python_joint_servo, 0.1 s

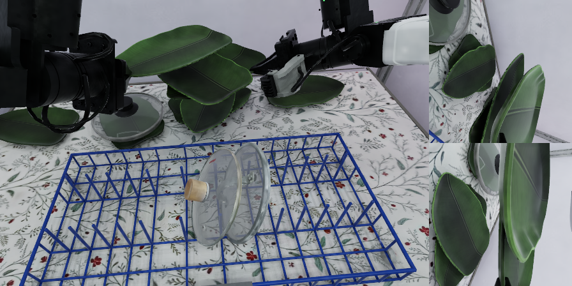R joints 17 127 103 -9 -43 -108, 530 -115 182, 38 83 -41, 26 33 91, 2. L joints -38 100 82 -15 -20 -101, 437 127 245, 83 -23 -50, 48 -15 87, 3. Camera 37 -11 486, 69 -1 -73, -6 -100 -3
right.servo_j([0.298, 2.219, 1.789, -0.159, -0.750, -1.886])
right.gripper.move(0.002)
left.servo_j([-0.671, 1.738, 1.429, -0.253, -0.341, -1.756])
left.gripper.move(0.003)

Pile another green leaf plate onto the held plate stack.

right.gripper.move(0.000)
left.servo_j([-0.704, 1.793, 1.473, -0.217, -0.353, -1.781])
left.gripper.move(0.000)
